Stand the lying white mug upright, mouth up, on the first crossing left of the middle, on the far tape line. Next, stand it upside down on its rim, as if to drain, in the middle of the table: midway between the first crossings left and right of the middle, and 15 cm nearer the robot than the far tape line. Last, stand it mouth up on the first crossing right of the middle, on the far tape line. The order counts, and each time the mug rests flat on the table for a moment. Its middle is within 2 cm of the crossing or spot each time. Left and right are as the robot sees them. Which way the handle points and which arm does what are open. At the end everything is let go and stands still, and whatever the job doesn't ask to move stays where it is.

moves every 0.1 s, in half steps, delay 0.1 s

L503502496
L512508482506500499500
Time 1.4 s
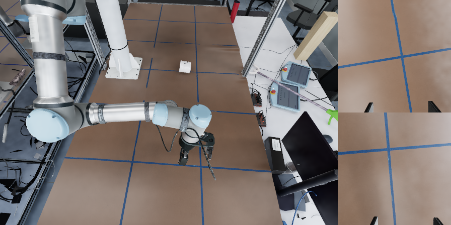C555 R514700326486599494484492402088 L558694735499600504478504403088

L525518461512502499500
L542530432518504496500
L560542398523506491500
L576554360529508486500
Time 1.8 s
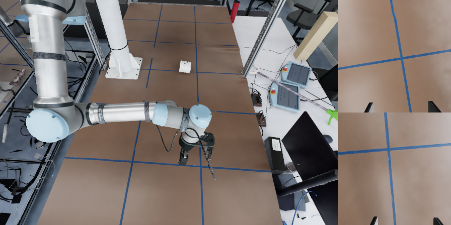C555 R514700326486599494484492402088 L561697730500600509477509403088

L587566320530508480500
L593576275529510472500
L574562314521508477500
L570568278516508470500
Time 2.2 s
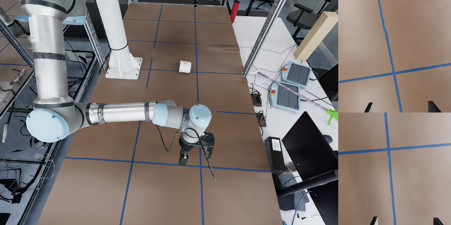C555 R514700326486599494484492402088 L571705709508597522475523406088

L561574237512508462500
L544558281506506469500
L534566230501508462500
L519548294498506470500
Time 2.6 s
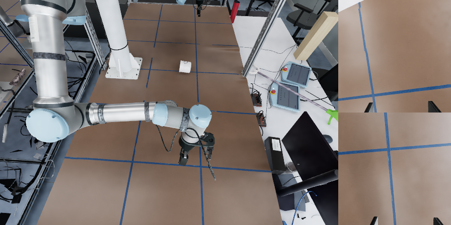C555 R514700326486599494484492402088 L577713686520594526476531408088

L506556237489506463500
L501540294491504473500
L481548228480504464500
L480534289483502474500
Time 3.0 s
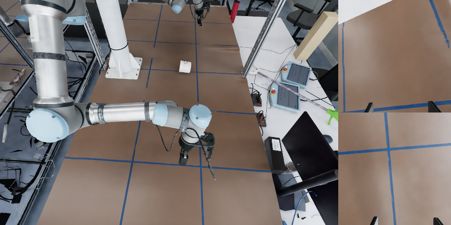C555 R514700326486599494484492402088 L579720655535591523478532408088

L454540224472502467500
L460528283477502475500
L430530222464500470500
L439520284469500478500
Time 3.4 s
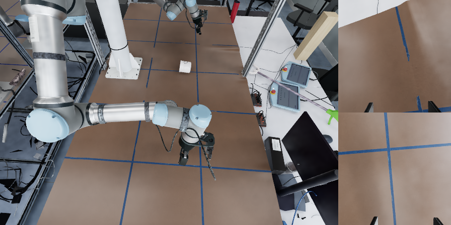C555 R514700326486599494484492402088 L575724629545588515481526405088

L405516230457498475500
L422510292465498480500
L386504244451496480500
L410500303462496484500
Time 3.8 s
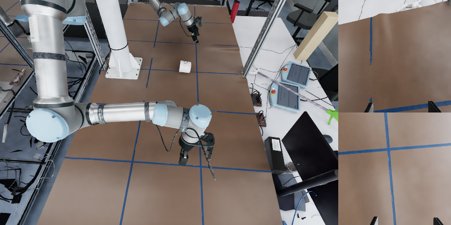C555 R514700326486599494484492402088 L566727600553585503483514402088

L374490263450492484500
L400490321460494489500
L367480288448492490500
L341470274441490493500
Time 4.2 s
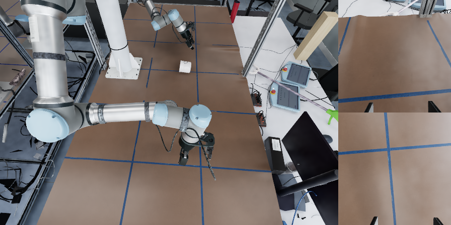C555 R514700326486599494484492402088 L552727572559580488486495401088

L367472317451490496500
L352462312445488499500
L350458325446488501500
L351454337446488503500
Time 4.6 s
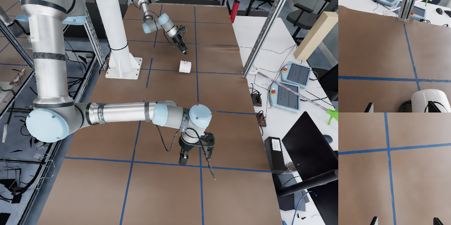C555 R514700326486599494484492402088 L534724548562574473490473404088

L366454359452488504500
L396462394462490505500
L431472432474494503500
L459482459484496502500
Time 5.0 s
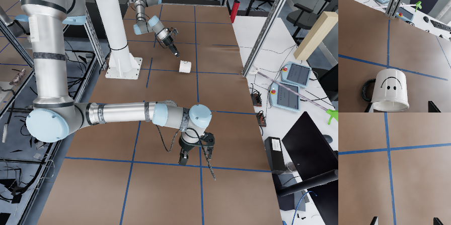C555 R514700326486599494484492402088 L519719533562569463495456410088

L479488478492498501500
L490492487
L495494493
L498494496
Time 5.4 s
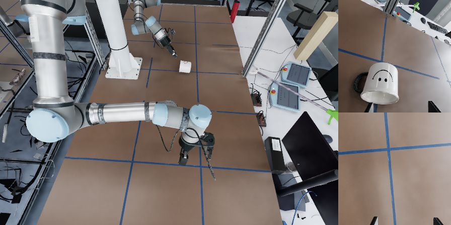C555 R514700326486599494484492402088 L517718530562568461496453412088

L500496498
hold
hold
hold
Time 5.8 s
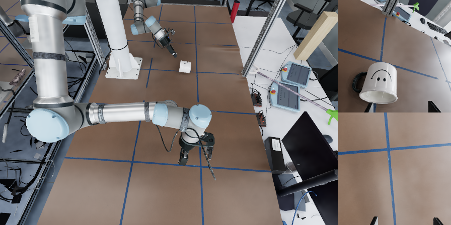C555 R514700326486599494484492402088 L516718530562568461496453412088

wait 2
L500512496500500500460
L499524492500500500460
L499534488500500500460
L498540486
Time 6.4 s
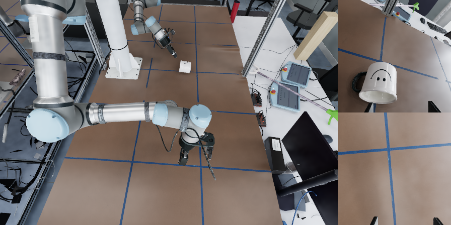C555 R514700326486599494484492402088 L517719529562568461496453412075

L500544484500500500461
L506544483500500500476
L510544481500500500488
L512544480500500500488
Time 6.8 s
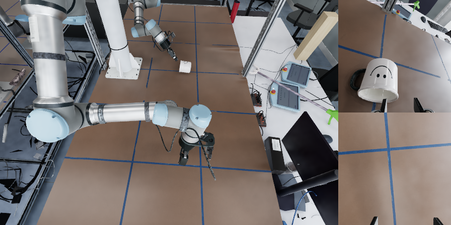C555 R514700326486599494484492402088 L517724527562568461496453412038

L514544480
L514538484
L518536484
L522534485
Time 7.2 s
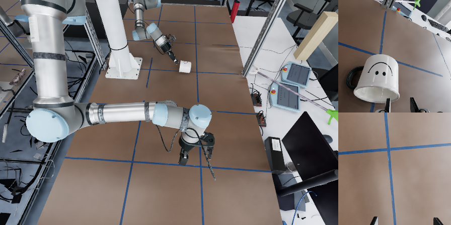C555 R514700326486599494484492402088 L518728525562568461496453412036

L526534483
L528534482
L530534482
L528530484
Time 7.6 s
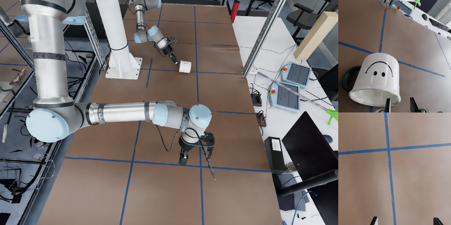C555 R514700326486599494484492402088 L521733523562568461496453412036

L526528485
L524528485
L523524487
L519522490
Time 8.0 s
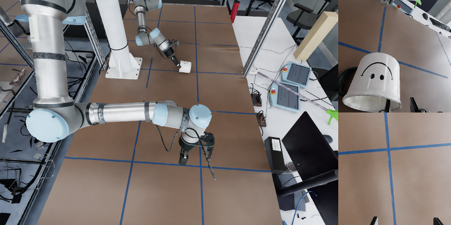C555 R514700326486599494484492402088 L524736521562568461496453412036

L513516492500502500464
L509510495500502500464
L506506497500500500464
L504504500
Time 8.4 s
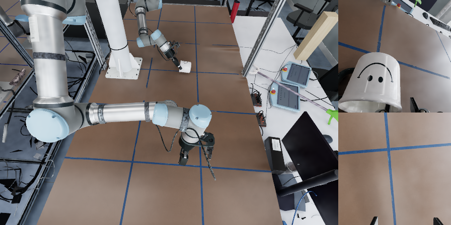C555 R514700326486599494484492402088 L526738520562568460496453412023

L502502500500500500477
L502502502500500500489
L500502502500500500489
L500502502500500500489
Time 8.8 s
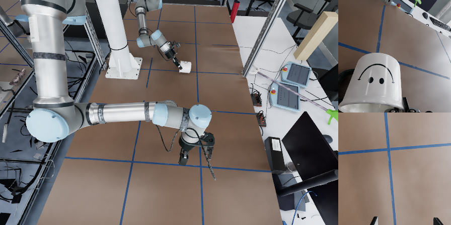C555 R514700326486599494484492402088 L526738520562568460496452412011

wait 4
L500478504502502502490
L501452508
L508432529513512508490
L512418549522520513490
L518420568531530520490
L520424582537534524490
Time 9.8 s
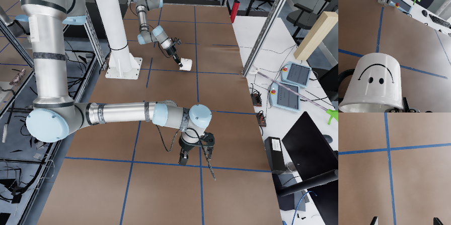C555 R514700326486599494484492402088 L527730523557573461492458410011

L521430588541538525490
L521434592542540527490
L522436594542540527490
L522436596542540529490
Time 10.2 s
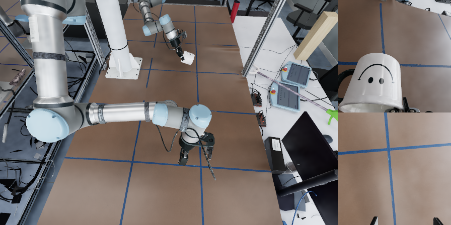C555 R514700326486599494484492402088 L530722533543584467481472406011

L522436596542540529490
L522436596542540529490
L521434592542540527490
L521432592542540527490
